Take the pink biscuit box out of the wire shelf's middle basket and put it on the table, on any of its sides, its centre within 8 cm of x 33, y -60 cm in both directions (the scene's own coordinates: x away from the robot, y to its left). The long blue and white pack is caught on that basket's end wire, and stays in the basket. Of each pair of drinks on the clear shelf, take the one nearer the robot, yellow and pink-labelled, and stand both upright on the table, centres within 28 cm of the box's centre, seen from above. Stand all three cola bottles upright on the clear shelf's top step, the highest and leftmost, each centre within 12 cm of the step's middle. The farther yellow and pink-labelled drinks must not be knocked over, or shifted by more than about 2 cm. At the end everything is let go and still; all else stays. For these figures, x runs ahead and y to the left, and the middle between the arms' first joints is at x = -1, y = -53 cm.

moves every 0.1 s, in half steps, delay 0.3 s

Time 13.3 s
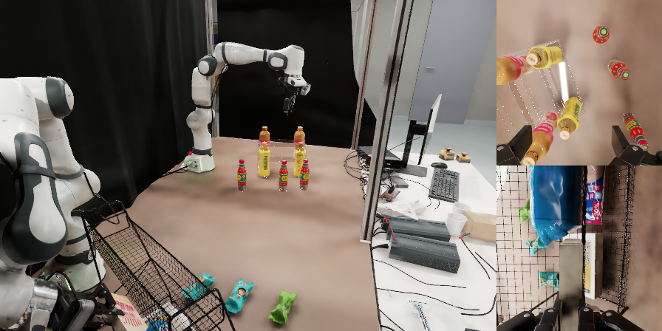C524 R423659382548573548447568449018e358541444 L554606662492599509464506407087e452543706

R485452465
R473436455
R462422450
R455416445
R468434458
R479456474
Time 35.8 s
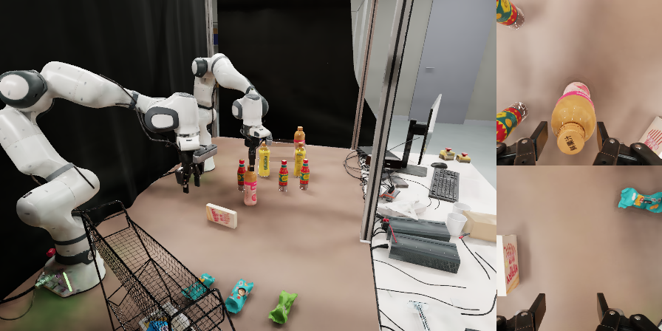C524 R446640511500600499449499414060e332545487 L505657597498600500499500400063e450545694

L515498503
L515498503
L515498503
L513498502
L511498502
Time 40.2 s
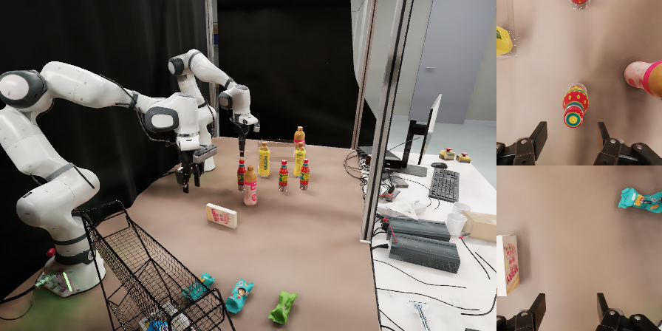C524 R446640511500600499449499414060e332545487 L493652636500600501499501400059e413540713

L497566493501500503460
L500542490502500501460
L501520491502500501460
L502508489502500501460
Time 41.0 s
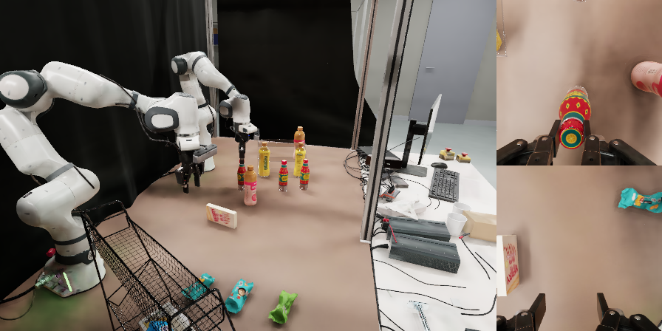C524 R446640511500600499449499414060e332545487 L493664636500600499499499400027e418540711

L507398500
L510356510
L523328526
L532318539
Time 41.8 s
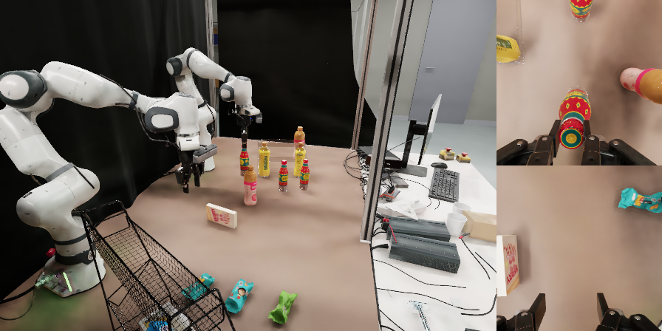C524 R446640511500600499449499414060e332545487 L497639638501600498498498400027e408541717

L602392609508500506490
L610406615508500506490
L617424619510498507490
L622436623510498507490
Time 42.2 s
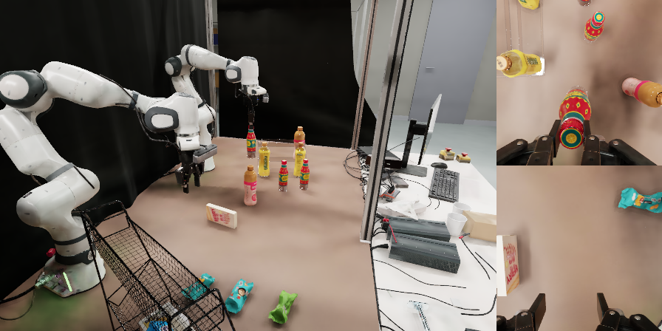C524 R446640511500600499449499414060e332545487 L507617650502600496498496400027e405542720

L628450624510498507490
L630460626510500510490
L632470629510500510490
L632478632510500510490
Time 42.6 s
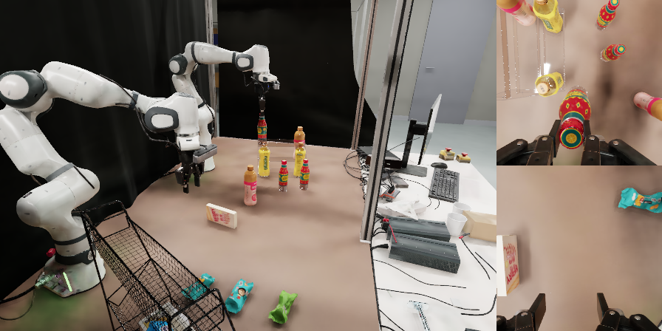C524 R446640511500600499449499414060e332545487 L523605668504600496498496400027e410541719

L633492635509498508490
L630502636509498508490
L627522636510498510490
L627538636510500510490
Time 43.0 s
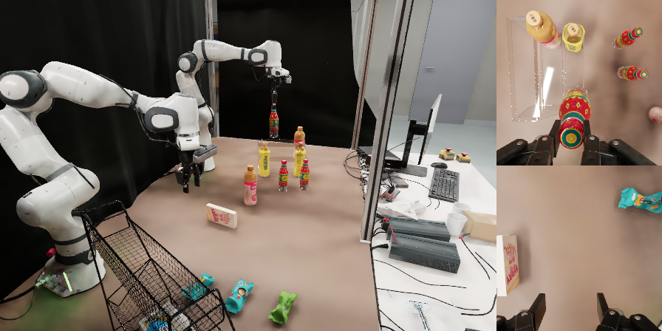C524 R446640511500600499449499414060e332545487 L541600687504600496498496400027e421539718

L620560629509500508490
L616576621508500506490
L594576596508498506490
L574570575507498505490
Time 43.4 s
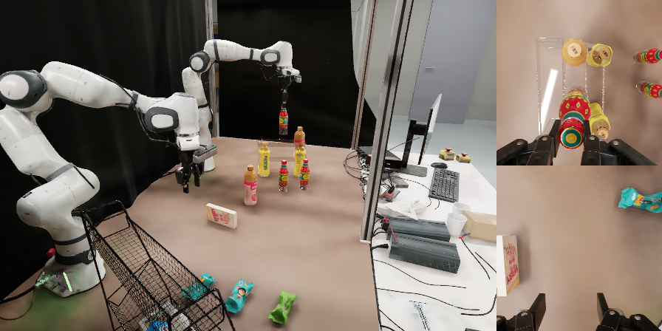C524 R446640511500600499449499414060e332545487 L557603706502600497498497400027e435539717

L550544544507500505490
L533522525505500503490
L521506515
L516500511
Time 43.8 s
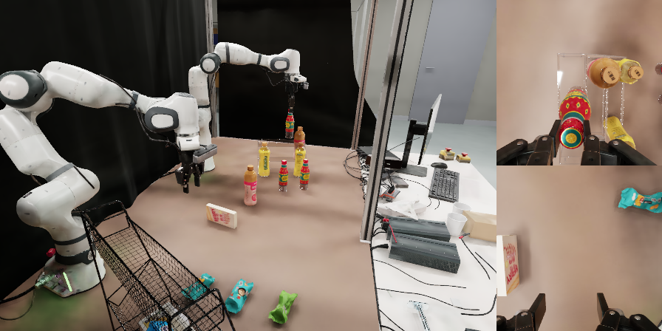C524 R446640511500600499449499414060e332545487 L568614720501600498498498400027e446541717

L514500512
L512504511
L512506511
L511506512
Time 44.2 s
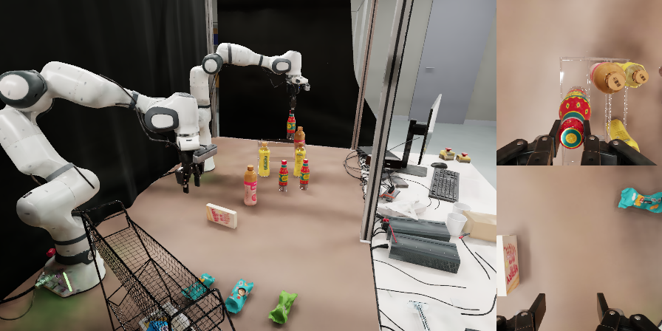C524 R446640511500600499449499414060e332545487 L570615721501600498498498400027e449541717

L511506512
L511506512
L511506512
L511506512
L509506511
L506506509
L503504507
hold
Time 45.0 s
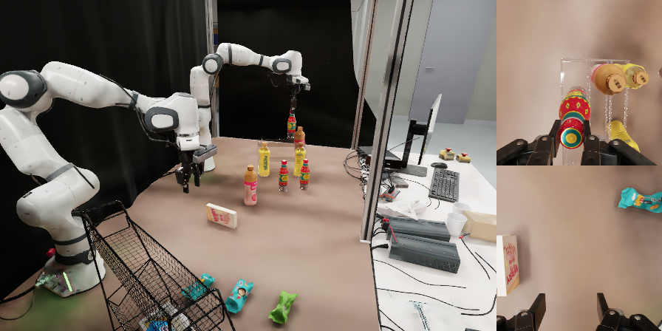C524 R446640511500600499449499414060e332545487 L571615721501600499498499400027e450542717

L496498502
L495498504
L495498504
L493498503
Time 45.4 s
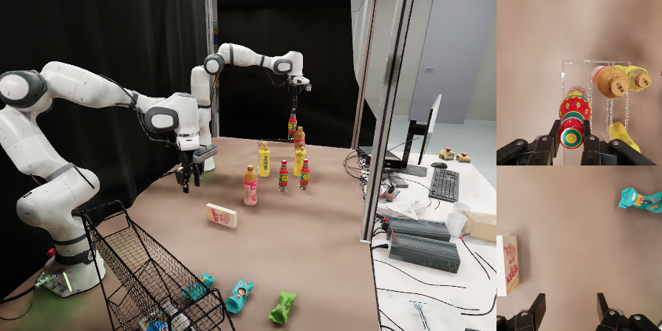C524 R446640511500600499449499414060e332545487 L572616722501600499499499400027e451542717

L493500503
L493500503
L493500503
L493500503
L493500503
L493500503
L494500501
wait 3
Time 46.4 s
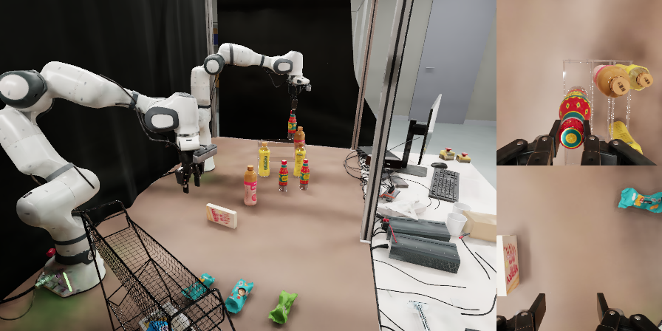C524 R446640511500600499449499414060e332545487 L572616722500600500498500400027e451542717

hold
L504518498
L507538497
L506554499
L506564499
L506558499
L504550498
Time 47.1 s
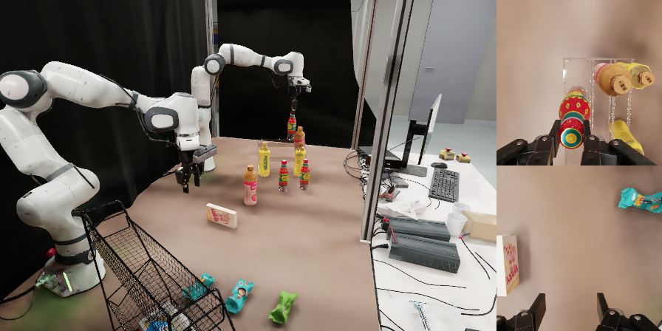C524 R446640511500600499449499414060e332545487 L571618722498600500498500400027e452542717

L501532498500498493490
L501518498500498493490
L501510498500498493533
L499510497500498493533
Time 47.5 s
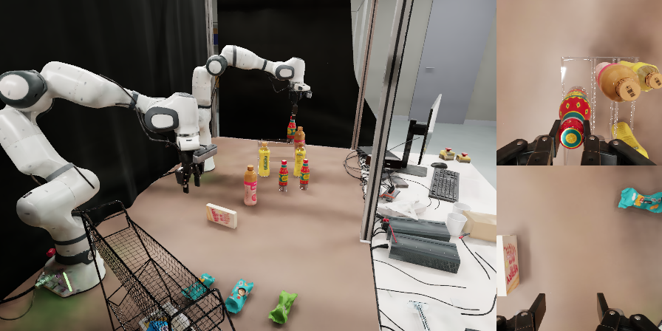C524 R446640511500600499449499414060e332545487 L572625722497600500498500400027e454543717

L499510497500498493533
L498508499500498493523
L497478498500498493514
L497446498499498494500
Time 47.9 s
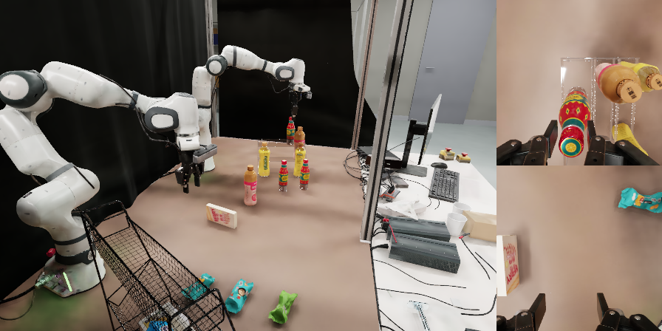C524 R446640511500600499449499414060e332545487 L572626722497600500498500400041e455543717

L480430484499498494500
L460424470
L424466445
L397512424
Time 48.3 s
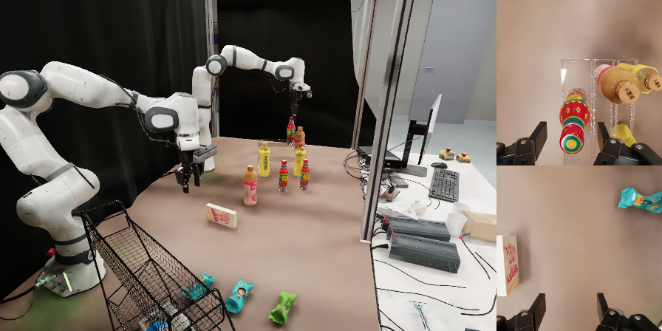C524 R446640511500600499449499414060e332545487 L573623722498600500498500400060e453543717

L371558409
L355588400
L351600400500498493500
L348602400500498493500
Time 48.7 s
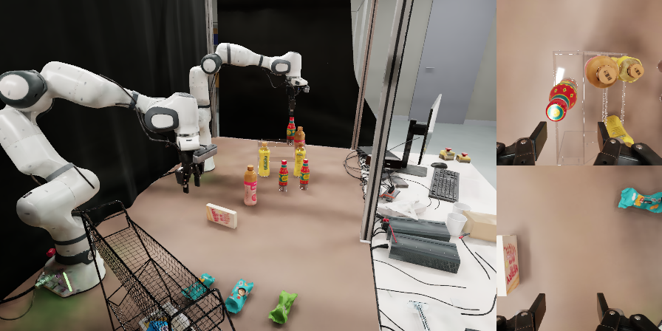C524 R446640511500600499449499414060e332545487 L565617714498600500498500400060e446541716

L349598406500496490500
L354594409498496489500
L377578425498496489500
L398564440495496489500
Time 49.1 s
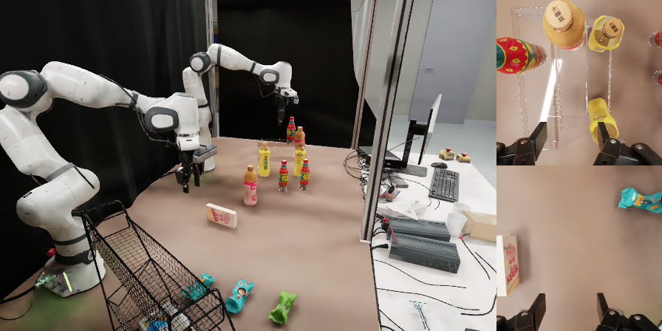C524 R446640511500600499449499414060e332545487 L546631698495600501497501400060e433539716

L434538465492496490500
L462522481491496492500
L482510490491494492500
L490506490493494493500
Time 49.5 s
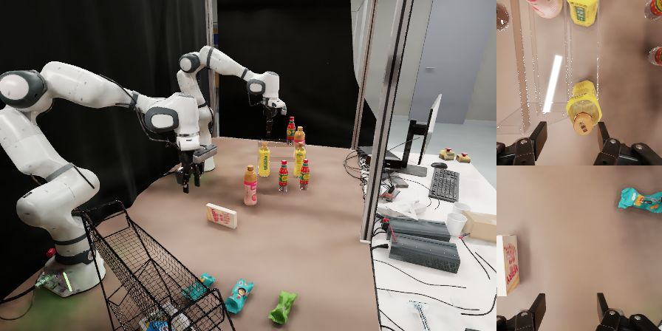C524 R446640511500600499449499414060e332545487 L530642687496600504497504400060e421539716

L492506490493494493500
L492506490493496493500
L492506490493496493500
L492506490493496493500
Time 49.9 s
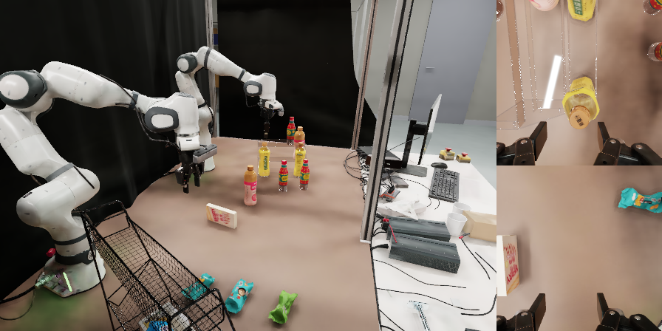C524 R446640511500600499449499414060e332545487 L527643687497600503497503400060e418539717

L491506492493496493500
L491506492493496493500
L491506492493496493500
L491506492493496493500
L491506492493496493500
L490504490493496495500
L490502493495498497500
L495500497
hold
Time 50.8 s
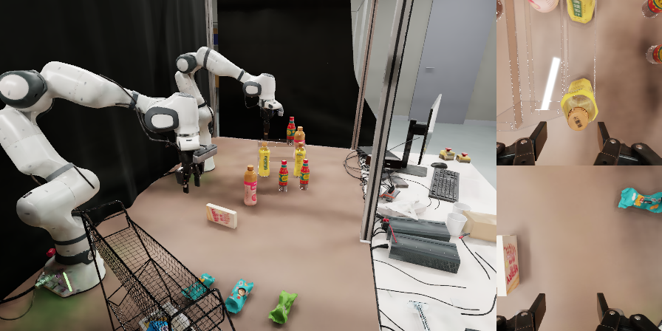C524 R446640511500600499449499414060e332545487 L527644686499600502498502400060e417540717

hold
hold
L502500497
hold
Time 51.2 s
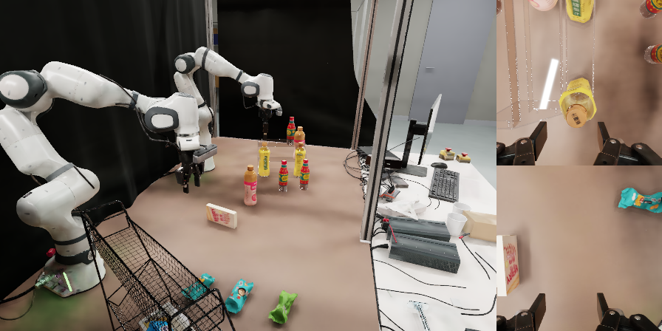C524 R446640511500600499449499414060e332545487 L526644686500600501499501400060e415540717

hold
hold
hold
L502526497
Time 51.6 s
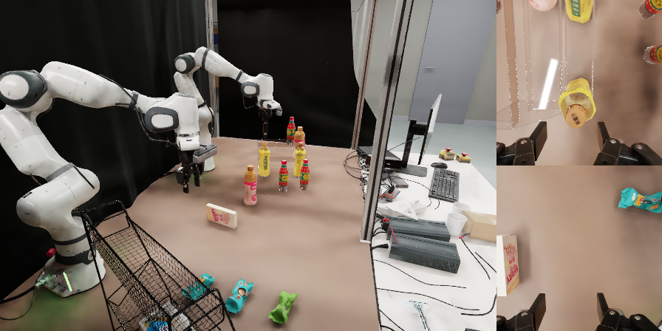C524 R446640511500600499449499414060e332545487 L526644686500600501499501400060e415540718

L502552497
L502574497
L502584497
L504564498501500503460
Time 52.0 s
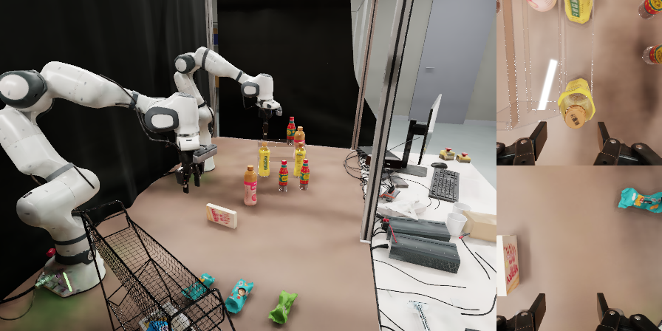C524 R446640511500600499449499414060e332545487 L526644686501600500499500400060e416540718

L505540496501500503460
L507516497501500503460
L507504497502500501460
L507500497500500500464
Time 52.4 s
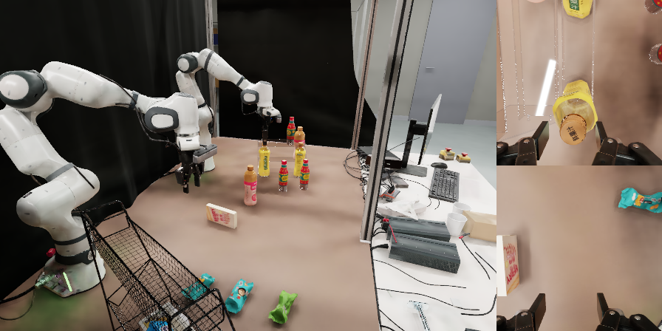C524 R446640511500600499449499414060e332545487 L526655686501600500499500400050e419539717

L506500499500500500469
L504474498500500500469
L501446496500500500469
L499418494
